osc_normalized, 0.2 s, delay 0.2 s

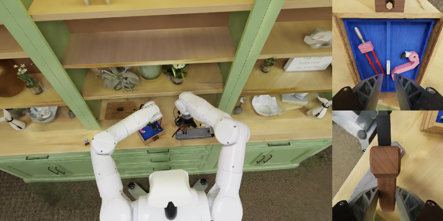R 521 -151 141, 8 -9 -99, 80 60 1, 26. L 572 112 101, 29 16 -94, -48 88 0, 18. Camera -85 4 1265, 54 -2 -84, -7 -100 -2

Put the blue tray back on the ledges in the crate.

[-0.010, -0.001, 0.000, -0.002, 0.003, -0.138, 1.00, 0.000, 0.000, 0.000, 0.000, 0.000, 0.000, 0.57]
